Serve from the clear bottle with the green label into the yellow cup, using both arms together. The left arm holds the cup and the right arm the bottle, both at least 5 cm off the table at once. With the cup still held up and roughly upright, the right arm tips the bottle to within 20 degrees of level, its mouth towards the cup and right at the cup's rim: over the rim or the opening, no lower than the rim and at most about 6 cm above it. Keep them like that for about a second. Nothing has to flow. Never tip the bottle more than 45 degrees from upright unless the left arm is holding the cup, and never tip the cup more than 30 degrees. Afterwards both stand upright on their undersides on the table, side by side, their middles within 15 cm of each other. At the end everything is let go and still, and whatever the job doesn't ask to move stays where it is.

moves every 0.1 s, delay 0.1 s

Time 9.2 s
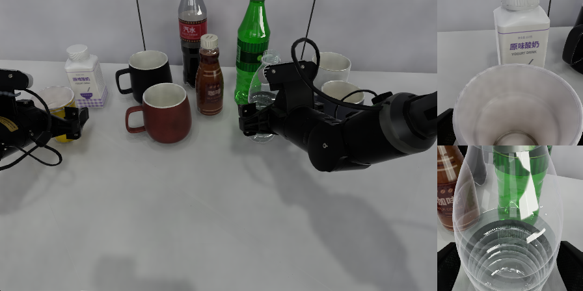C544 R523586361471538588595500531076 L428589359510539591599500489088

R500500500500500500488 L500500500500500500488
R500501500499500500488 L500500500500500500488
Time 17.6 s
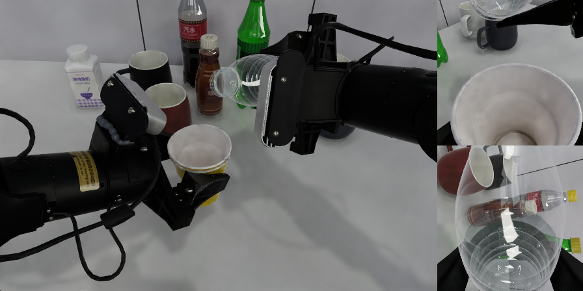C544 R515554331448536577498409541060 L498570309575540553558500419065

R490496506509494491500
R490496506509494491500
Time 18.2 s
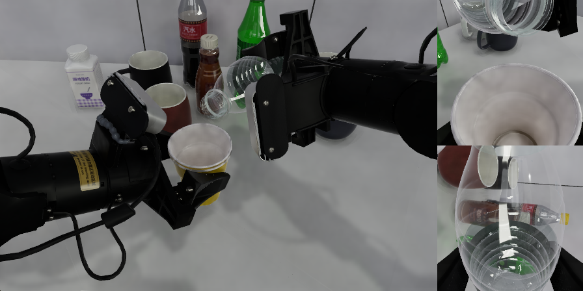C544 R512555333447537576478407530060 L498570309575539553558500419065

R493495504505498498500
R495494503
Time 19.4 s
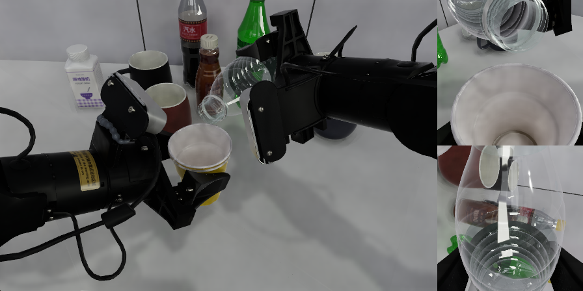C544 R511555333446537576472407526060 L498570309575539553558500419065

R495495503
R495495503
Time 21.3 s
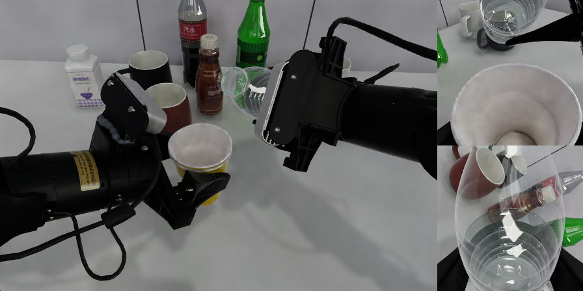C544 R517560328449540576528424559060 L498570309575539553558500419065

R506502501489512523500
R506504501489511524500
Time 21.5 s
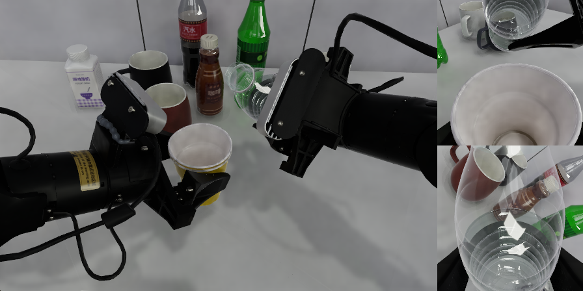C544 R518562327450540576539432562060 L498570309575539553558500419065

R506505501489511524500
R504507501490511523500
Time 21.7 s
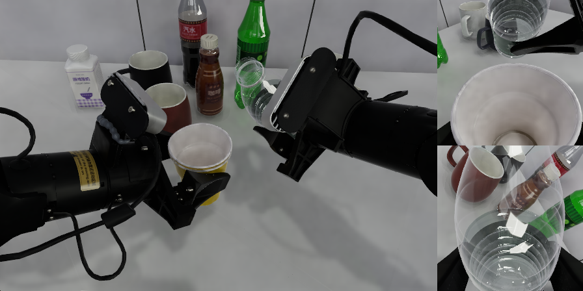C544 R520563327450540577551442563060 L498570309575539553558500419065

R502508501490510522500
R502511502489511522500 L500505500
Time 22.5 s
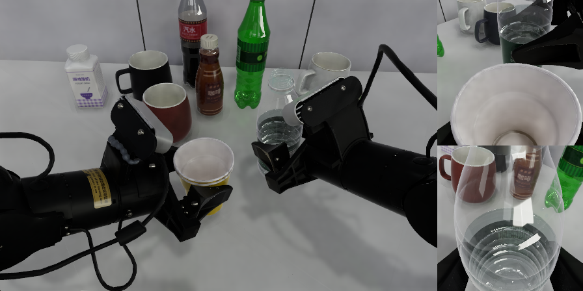C544 R522575326452540578582489557060 L500577310575538553558499419065

R500511504497504509500 L496520499
R499512503501502504500 L496519499
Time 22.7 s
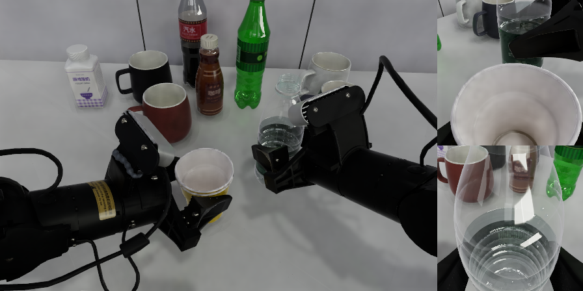C544 R522577326452540578585499553060 L500581310575538553558499419065

R499512503502501502500 L495518499
R499511503 L495516499
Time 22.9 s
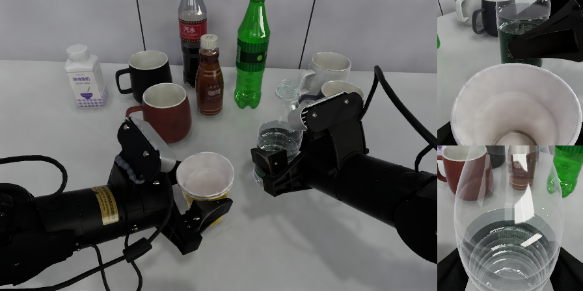C544 R522580326452540578585500553060 L500583310575538553558499419065

R499508503502501502500 L495514499
R499507503502501502500 L495513498
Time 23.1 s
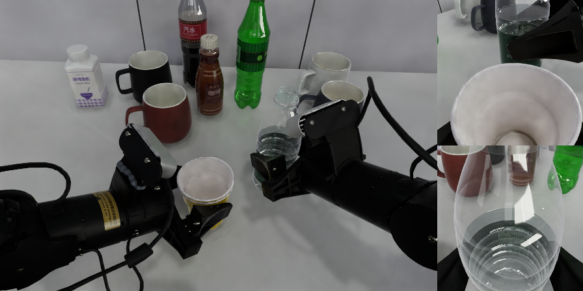C544 R522582326452540578585500553060 L500585309576538553558499418065

R499505502 L495512498
R499505502 L494511499
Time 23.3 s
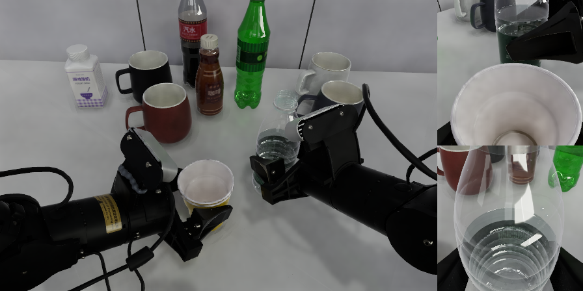C544 R522583326452540578585500553060 L500586309576538553558499418065

R499506502 L494511499
R499507502 L494511499
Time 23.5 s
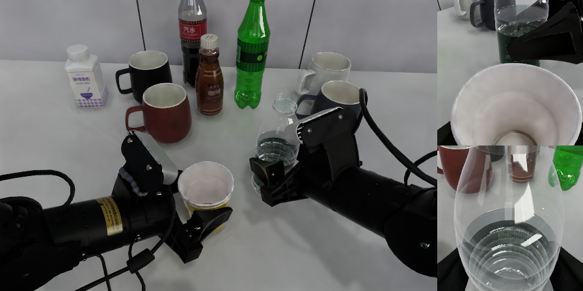C544 R522584326452540578585500553060 L500587309576538553558499418065

R499505502 L495509498
R499502502 L495507498
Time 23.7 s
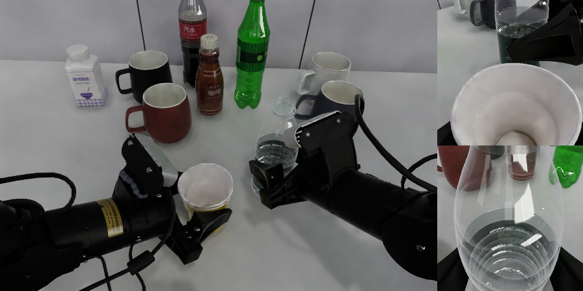C544 R522585326452540578585500553060 L500588310576538553558500418065

L495506498
R500499501 L494506499
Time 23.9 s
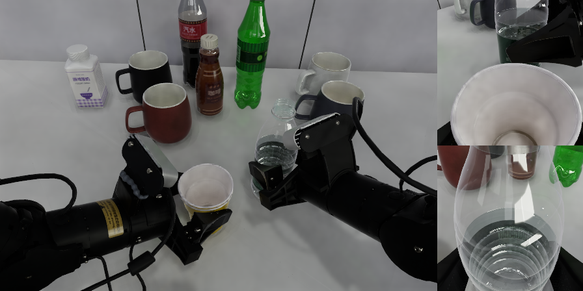C544 R522586326452540578585500552060 L500588310576538553558500418065

R500499501 L494506499
L495505499
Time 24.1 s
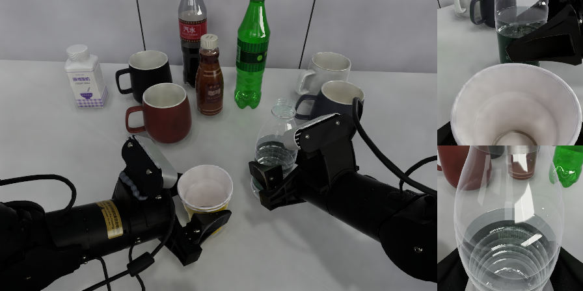C544 R522586326452540578585500552060 L500589309576538553558499418065

R499498502 L496504499
R499498502 L497503499
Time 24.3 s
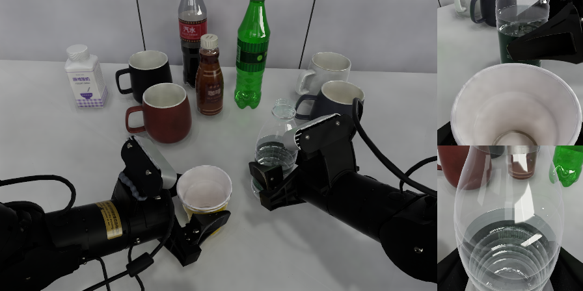C544 R522586326452540578585500552060 L499589309575538553558500419065

R499498502 L497503499
R499498502 L497503499
R499498502 L497503499
R500499501 L497503499
L497503499
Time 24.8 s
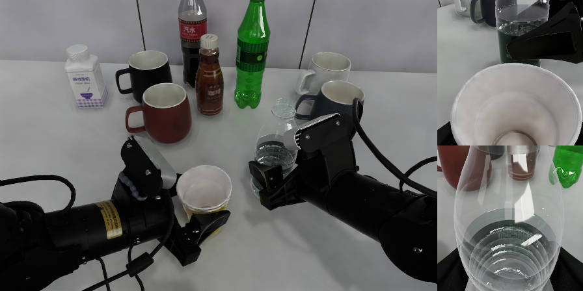C544 R522586326452539579585500552060 L499589309575538553558500419065

L497503499
L497503499
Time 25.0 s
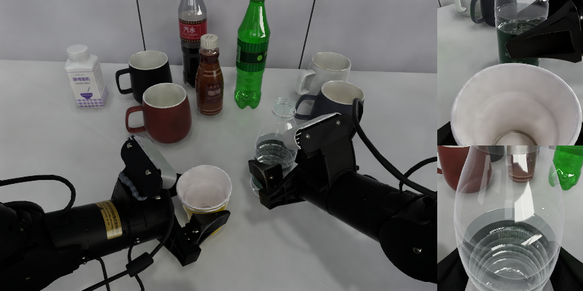C544 R522585327452538579585499552060 L499589309575538553558500419065

L497503499
L497503499
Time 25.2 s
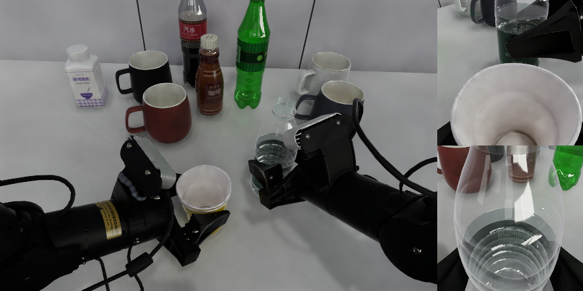C544 R522585326452538579585499552060 L499589309575538553558500418065

R500500500500500500540 L498503499499499501535
R500500500500500500540 L498503499499499501535
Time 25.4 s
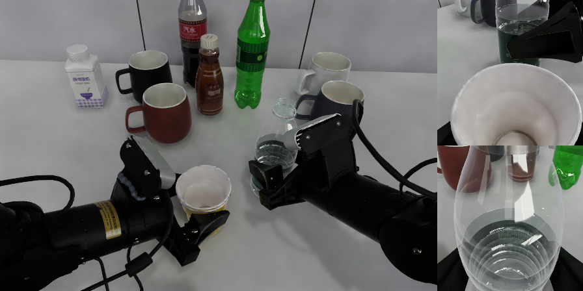C544 R522585326452538579585500552066 L499589309575538553558500418071

R500501500499500500528 L498502499500499501523
R500504499498500499509 L498502500
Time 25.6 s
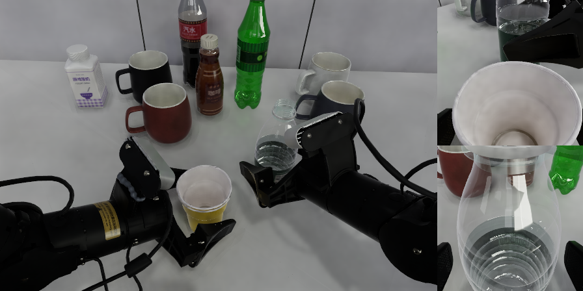C544 R521584327451536580585500552099 L499589309575538554558500419098

R500505498 L499502500
R501505498
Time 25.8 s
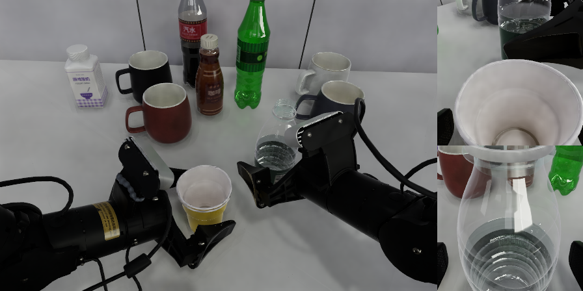C544 R521584327451535580585500552099 L499589309575539554559499419099

R501506498
R506502490 L492496493
R512497481 L484492487
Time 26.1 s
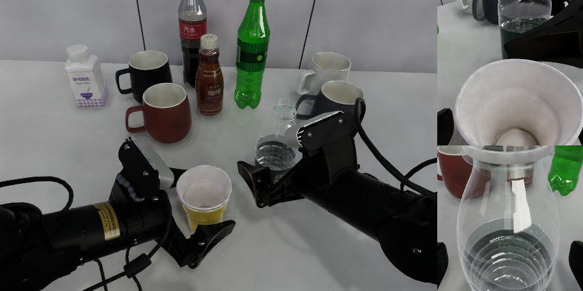C544 R522583327451535580585500552099 L498590309575539554559499419099

R518493471497500498500 L476485481
R522492465496500497500 L472480478
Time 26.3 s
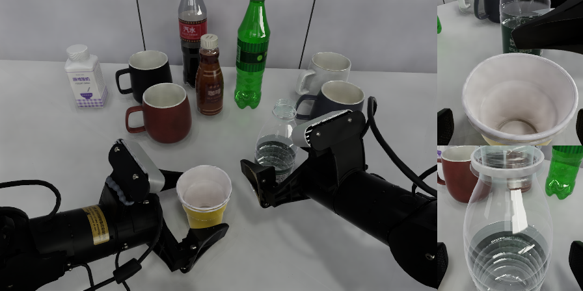C544 R523581325451533581586500552099 L495588307575539554559499419099

R522494466495500497500 L472481478
R516500474495499496500 L480487484
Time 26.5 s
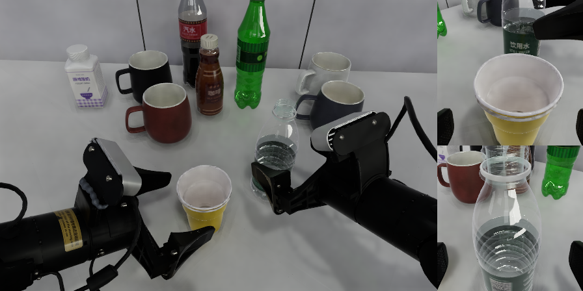C544 R527576318451532581586501551099 L489584303575538554559499419099

R516498473495499496500 L480485483
R518493470495499496500 L476480481
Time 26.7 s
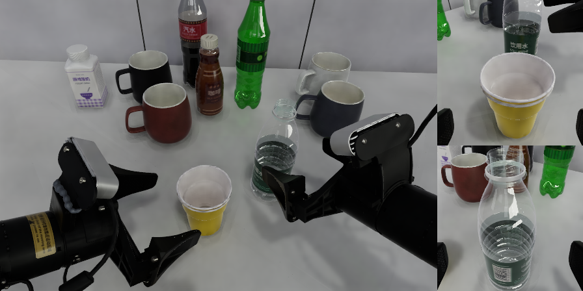C544 R529574316451532581586501551099 L487582301575538554559499419099

R517494471495499496500 L478481482
R514499476495499495500 L482486485
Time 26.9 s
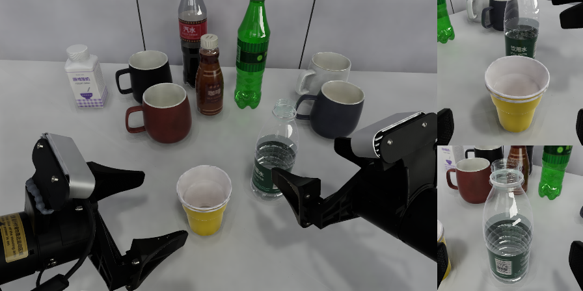C544 R532570311451531581586501552099 L482577298575537555559500419099

R509506485495499495500 L490494491
R505510490495499495500 L495498495
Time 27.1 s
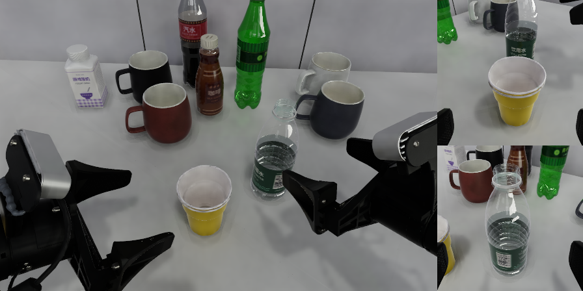C544 R533568309451532581586501551099 L481575297575537555559500419099

R502512494495499496500 L498500497
R501511495496499496500 L499500498
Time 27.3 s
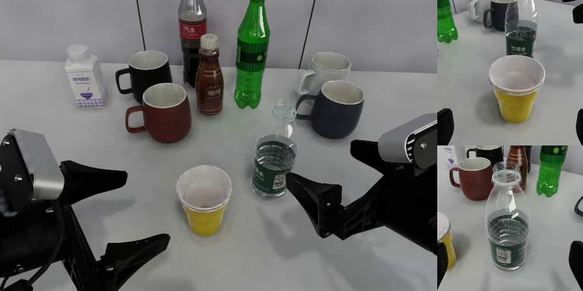C544 R533569308451533581586501551099 L480575296575538555559500419099

R501510495496499497500 L499500498
R502510496497499497500
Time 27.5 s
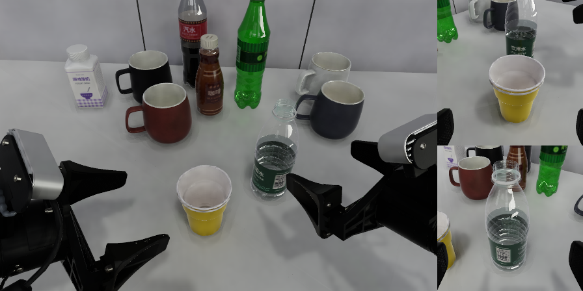C544 R533569308451533581586501551099 L480575296575538555559500419099

R501510496497499497500
R501510495496499497500
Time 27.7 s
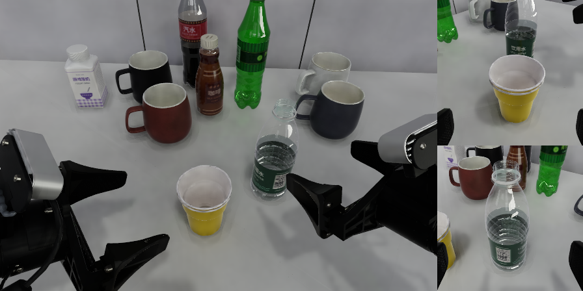C544 R533569308451533581586501551099 L480575296575538555559500419099

R501510496497499496500
R501510496497499497500
